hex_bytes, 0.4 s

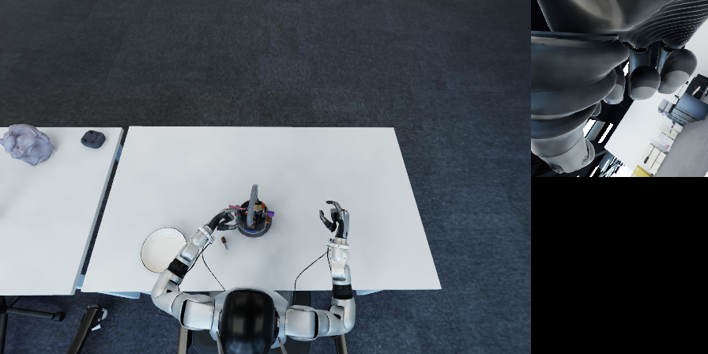R 218 848 341, -80 -19 57, 57 -54 62, 30, tips -40 73 130, -38 116 129, -32 75 77, -47 78 73, -57 81 60. L -80 947 326, 99 3 -13, 13 -4 99, 24, tips 14 78 131, 11 116 130, 14 81 76, 29 84 75, 42 84 66. Camera 1121, 2 88 48, 100 -2 0

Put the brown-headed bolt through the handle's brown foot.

8008008008008008009948008008008008008008008008008008008008008008009C476E7449A2CB8B48A87800800800800800800800800800800800800800800800
